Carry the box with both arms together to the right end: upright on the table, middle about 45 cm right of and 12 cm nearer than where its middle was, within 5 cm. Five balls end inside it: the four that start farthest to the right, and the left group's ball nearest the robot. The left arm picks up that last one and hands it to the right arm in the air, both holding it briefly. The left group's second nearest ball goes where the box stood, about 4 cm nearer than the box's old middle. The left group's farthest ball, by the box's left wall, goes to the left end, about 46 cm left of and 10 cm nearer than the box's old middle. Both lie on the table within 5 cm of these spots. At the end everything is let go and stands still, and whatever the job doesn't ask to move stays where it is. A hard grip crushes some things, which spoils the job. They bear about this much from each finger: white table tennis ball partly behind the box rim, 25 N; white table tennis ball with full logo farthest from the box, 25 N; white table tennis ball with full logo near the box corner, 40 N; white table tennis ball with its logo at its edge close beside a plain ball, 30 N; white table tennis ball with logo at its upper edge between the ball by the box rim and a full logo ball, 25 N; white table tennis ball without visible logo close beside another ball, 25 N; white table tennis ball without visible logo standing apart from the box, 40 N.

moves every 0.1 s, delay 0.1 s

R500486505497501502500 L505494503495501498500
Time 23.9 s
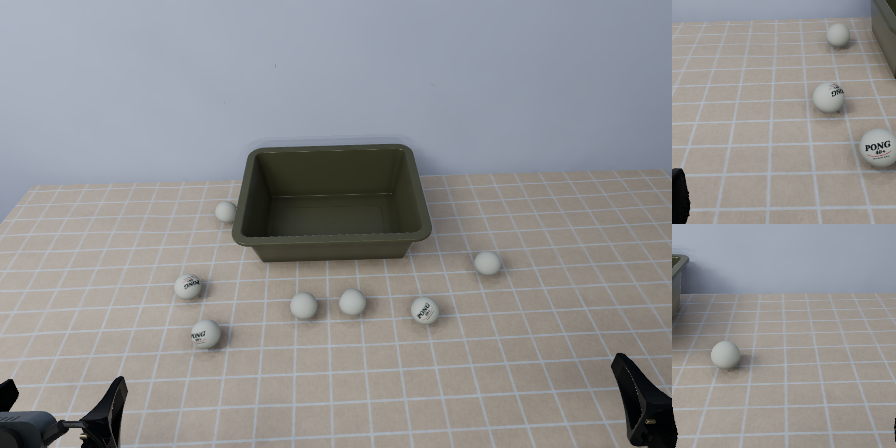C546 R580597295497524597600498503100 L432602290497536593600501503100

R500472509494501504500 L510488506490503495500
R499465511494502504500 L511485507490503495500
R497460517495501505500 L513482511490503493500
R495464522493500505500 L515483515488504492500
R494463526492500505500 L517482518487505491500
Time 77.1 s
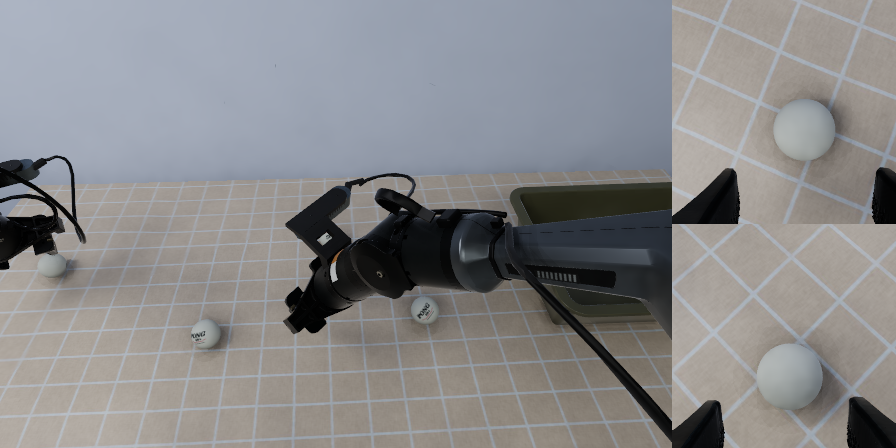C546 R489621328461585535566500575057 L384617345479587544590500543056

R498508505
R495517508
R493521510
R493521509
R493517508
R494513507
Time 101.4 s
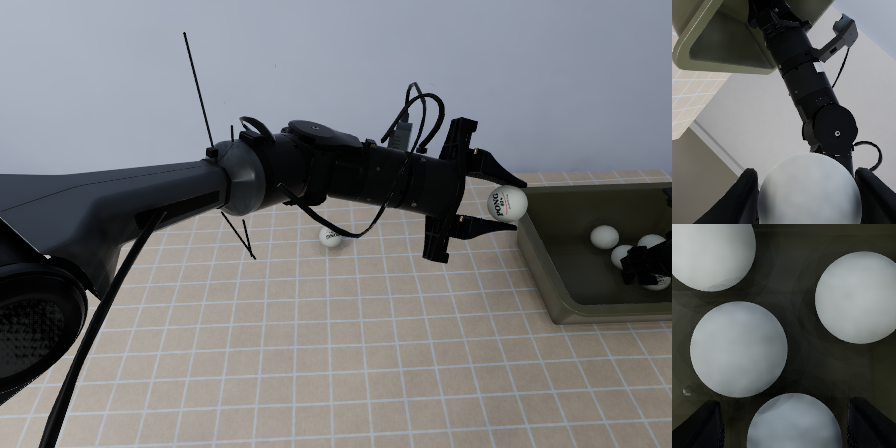C546 R617632345509593536599490502057 L546579329594533507520428566039

R490458487506497510500
R482443483509496514500
R469437480511495516500
R459438480511494518500
R449443480511494519500
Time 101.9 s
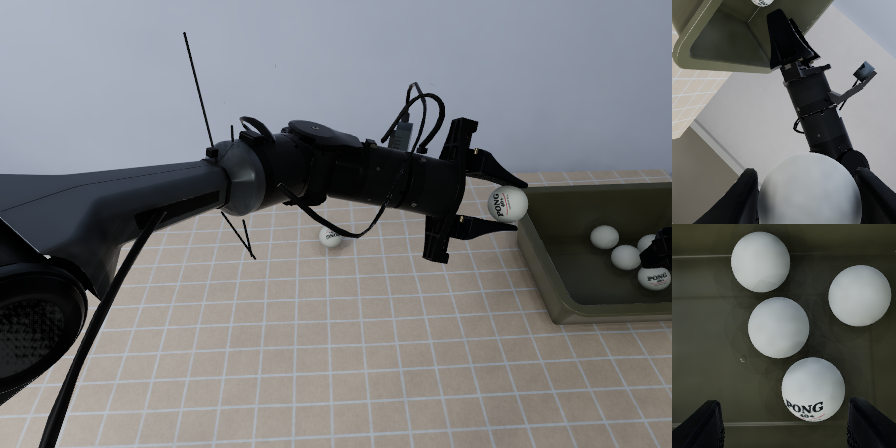C546 R610612339493588546600506505057 L546579329594533507521428566039

R444447480511494519500
R439452480512494519500
R436455481512494518500
R441462484511494516500
R446468487509494514500
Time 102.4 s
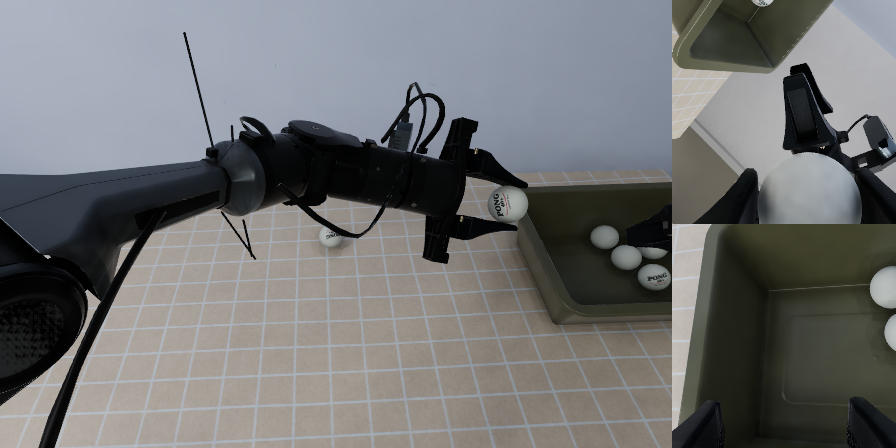C546 R589594332471576558596527512057 L546579329594533507521428566039

R451473489508494513500
R462479491506496510500
R463479491506496510500
R460477490507496511500
R455475489508496512500
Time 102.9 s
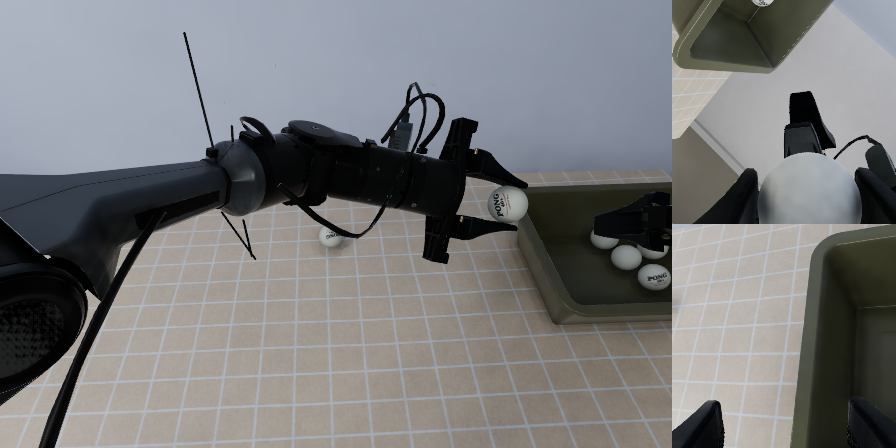C546 R575586328460567563591537519057 L546579329594533507521428566039

R463479491506496511500
R465479492506497510500
R466479492506497510500
R467479492506497509500
R472481493506498508500
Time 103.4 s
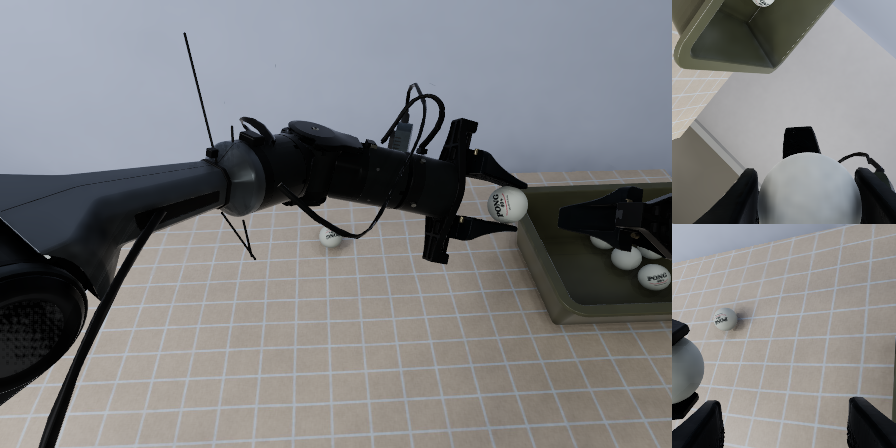C546 R562580325450558565585546525057 L546579328594533507521428566039

R477484495505498507500
R481486495505499506500
R484487496504499505500
R487488497504499505500
R488489497503499504500
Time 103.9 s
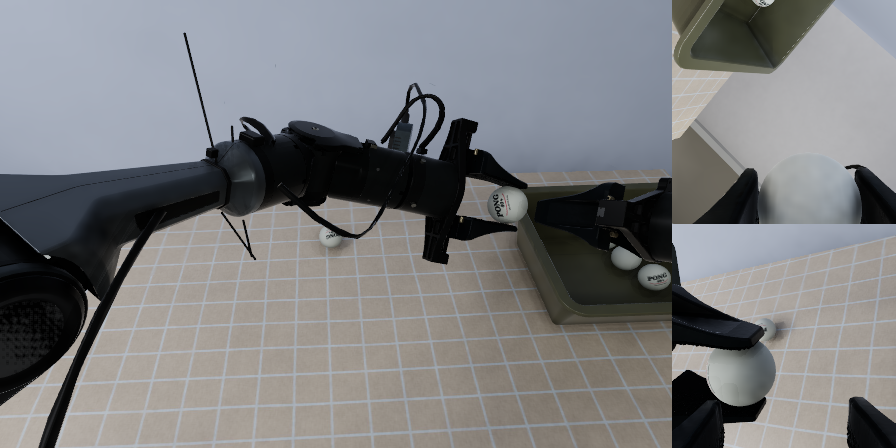C546 R554576323446551566582550529057 L546579328594533507521428566039

R489490497503499504500
R489490497503499504500
R489490497503499504500
R491491497503499503500
R494492498502499502500
